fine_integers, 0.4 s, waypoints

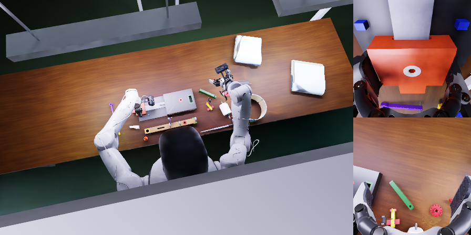R 557 -340 245, 78 23 -59, 28 -96 0, 121. L 505 207 19, 0 0 -100, -100 -3 0, 100. Camera 63 16 1425, 23 -4 -97, -20 -98 -1
55714,-34030,24529,-26630,-3787,-13571,12060,50487,20698,1929,22466,-21893,4,9980

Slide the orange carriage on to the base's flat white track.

55714,-34030,24529,-26630,-3787,-13571,12060,50496,19260,1939,22442,-21904,-1,7616
